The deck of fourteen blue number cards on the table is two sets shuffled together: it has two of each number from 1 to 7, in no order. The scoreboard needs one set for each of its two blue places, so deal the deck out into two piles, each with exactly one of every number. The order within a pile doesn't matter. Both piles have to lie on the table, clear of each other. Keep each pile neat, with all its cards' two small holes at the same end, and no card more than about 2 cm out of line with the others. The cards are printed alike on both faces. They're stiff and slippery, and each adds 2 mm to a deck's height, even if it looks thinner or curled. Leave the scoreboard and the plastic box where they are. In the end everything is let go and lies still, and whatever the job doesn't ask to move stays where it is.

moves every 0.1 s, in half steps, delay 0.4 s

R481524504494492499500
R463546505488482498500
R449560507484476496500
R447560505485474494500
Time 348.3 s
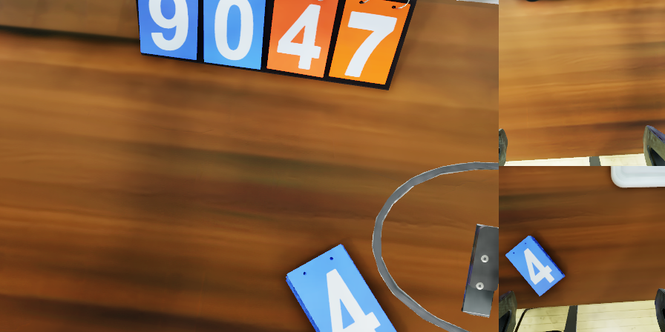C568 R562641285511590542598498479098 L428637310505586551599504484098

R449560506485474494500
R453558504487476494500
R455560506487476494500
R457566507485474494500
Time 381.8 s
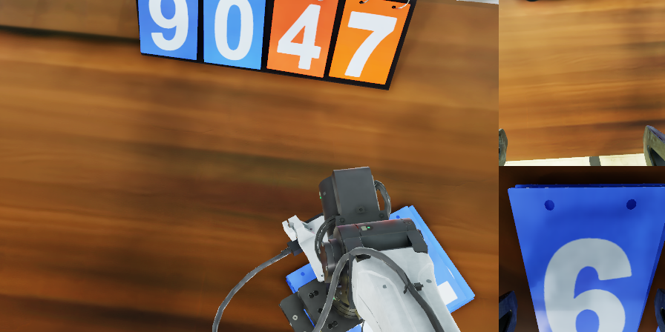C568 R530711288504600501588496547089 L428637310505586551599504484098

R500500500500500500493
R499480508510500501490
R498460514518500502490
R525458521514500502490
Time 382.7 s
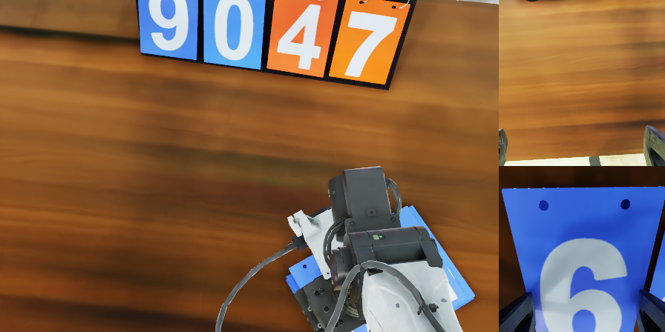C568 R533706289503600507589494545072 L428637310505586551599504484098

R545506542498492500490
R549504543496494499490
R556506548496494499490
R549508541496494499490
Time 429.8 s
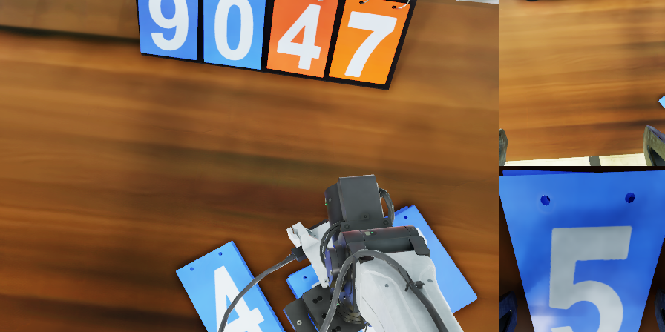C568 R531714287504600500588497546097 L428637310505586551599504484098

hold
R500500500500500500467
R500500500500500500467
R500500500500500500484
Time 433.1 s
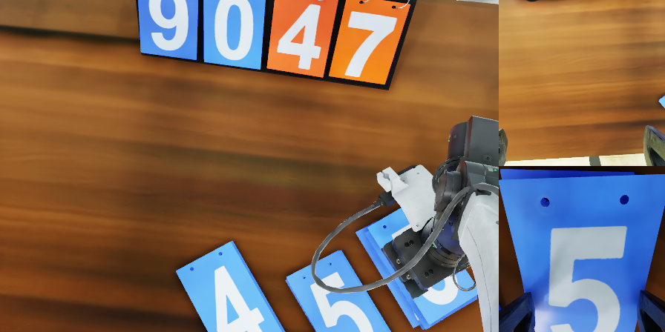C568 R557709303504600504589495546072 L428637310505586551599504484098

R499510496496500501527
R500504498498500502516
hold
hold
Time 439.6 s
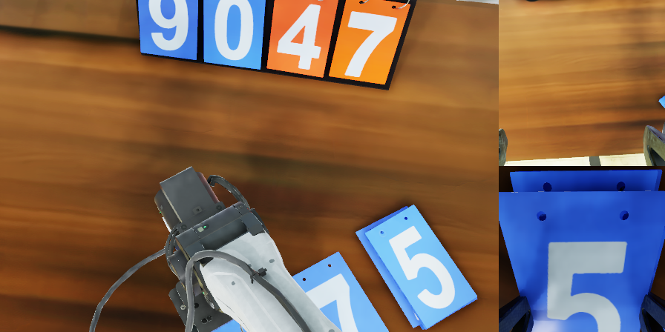C568 R497711290504600501589496546075 L428637310505586551599504484098

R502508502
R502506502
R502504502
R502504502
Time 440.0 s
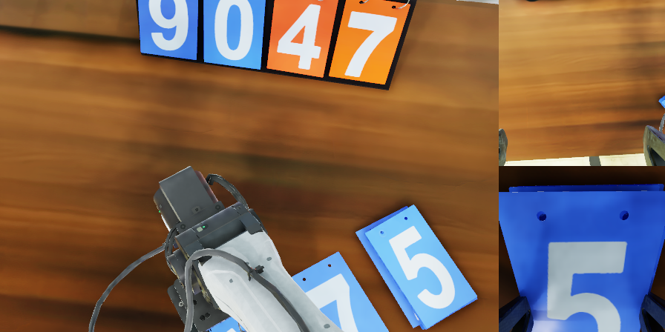C568 R496712291504600502589496546075 L428637310505586551599504484098

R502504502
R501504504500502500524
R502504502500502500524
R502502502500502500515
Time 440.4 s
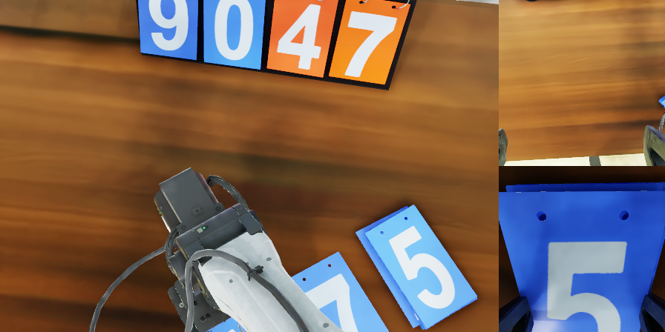C568 R496713291504600502589496546075 L428637310505586551599504484098

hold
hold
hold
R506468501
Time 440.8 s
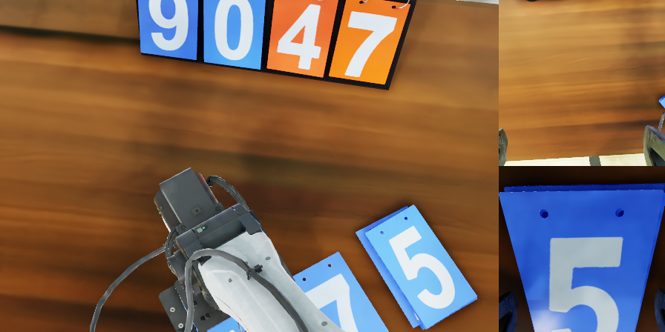C568 R496713291504600502589496546097 L428637310505586551599504484098

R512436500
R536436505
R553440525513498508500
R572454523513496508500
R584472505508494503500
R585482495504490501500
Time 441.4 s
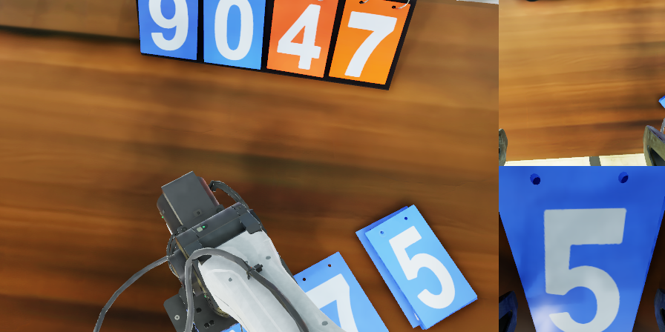C568 R499712287507600496589496545097 L428637310505586551599504484098

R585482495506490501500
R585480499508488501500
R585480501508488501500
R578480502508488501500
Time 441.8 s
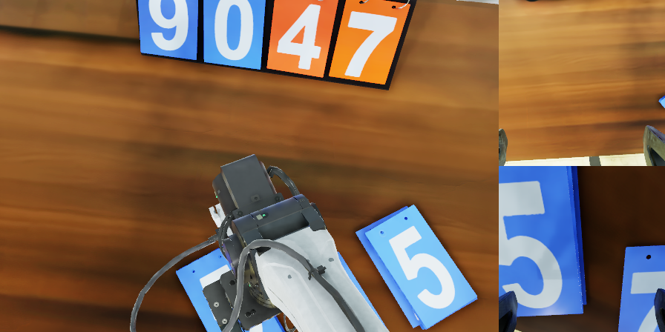C568 R511708290505600498591496542097 L428637310505586551599504484098

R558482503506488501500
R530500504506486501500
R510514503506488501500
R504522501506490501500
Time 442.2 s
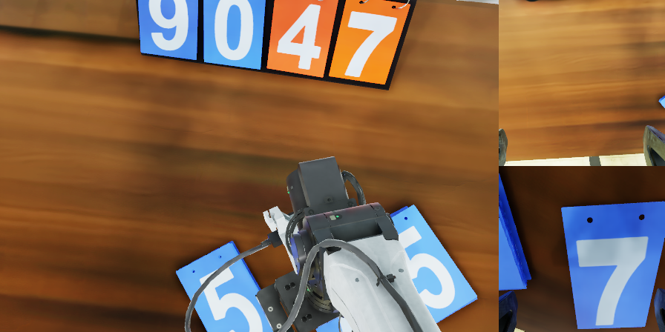C568 R525707288504600498591497541097 L428637310505586551599504484098

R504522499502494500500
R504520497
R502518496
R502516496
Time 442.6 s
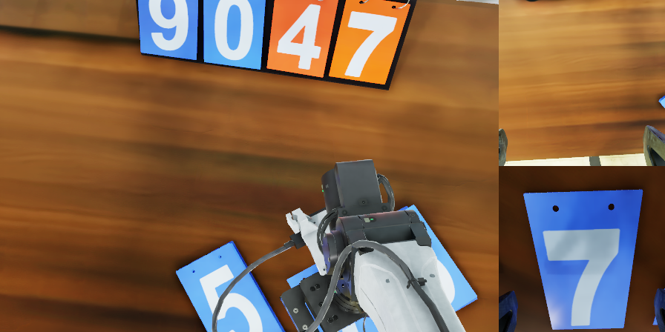C568 R530709289503600500590497544097 L428637310505586551599504484098

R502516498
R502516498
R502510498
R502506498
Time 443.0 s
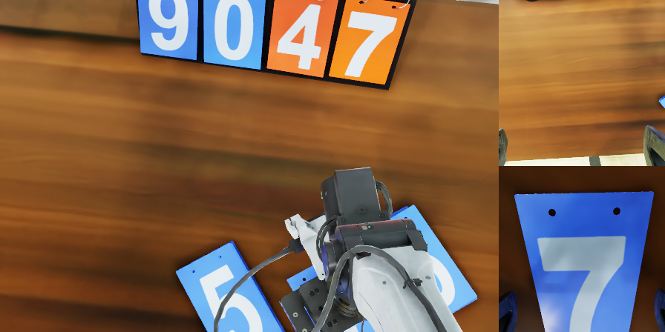C568 R530713289503600501589497545097 L428637310505586551599504484098

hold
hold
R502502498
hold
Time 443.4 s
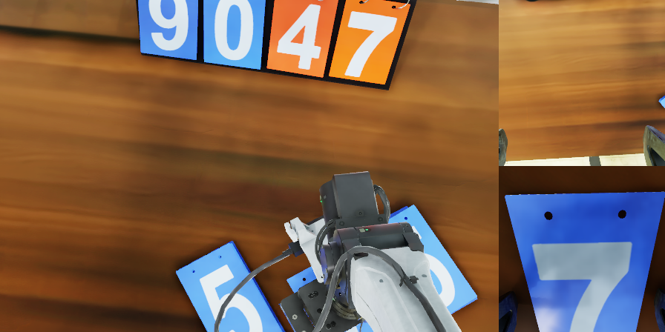C568 R530715289503600501589497545097 L428637310505586551599504484098

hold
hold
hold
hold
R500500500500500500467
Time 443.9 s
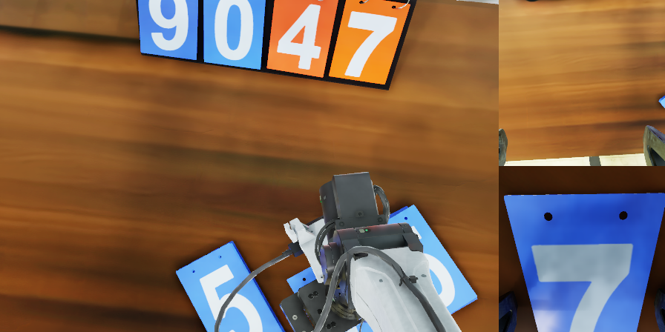C568 R530716289503600501589497545097 L428637310505586551599504484098

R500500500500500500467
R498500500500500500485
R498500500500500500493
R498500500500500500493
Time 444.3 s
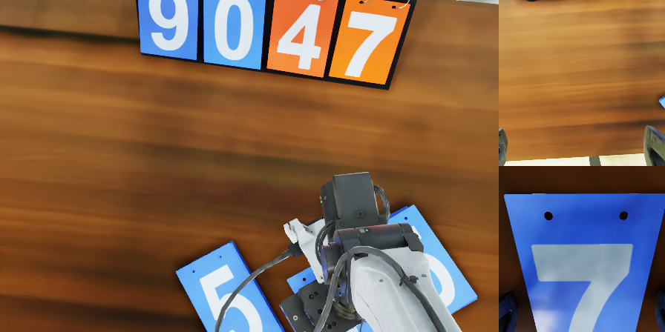C568 R531716289504600501589497546089 L428637310505586551599504484098

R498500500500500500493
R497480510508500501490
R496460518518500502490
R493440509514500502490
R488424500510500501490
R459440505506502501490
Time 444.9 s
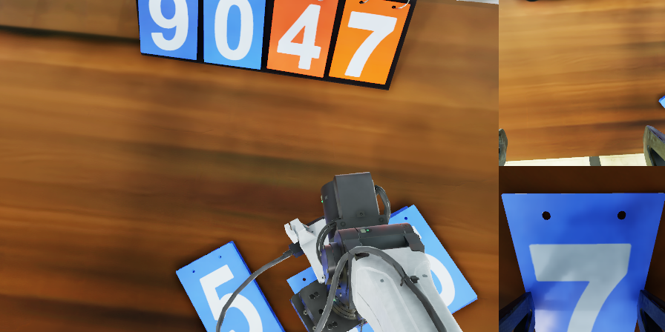C568 R531716289504600501589496546072 L428637310505586551599504484098

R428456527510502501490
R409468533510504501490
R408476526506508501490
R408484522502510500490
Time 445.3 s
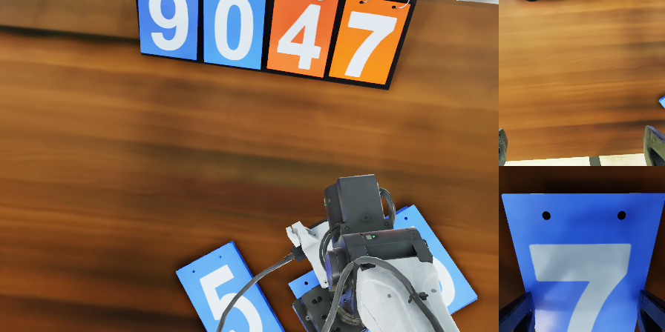C568 R530710286504600501589496546072 L428637310505586551599504484098

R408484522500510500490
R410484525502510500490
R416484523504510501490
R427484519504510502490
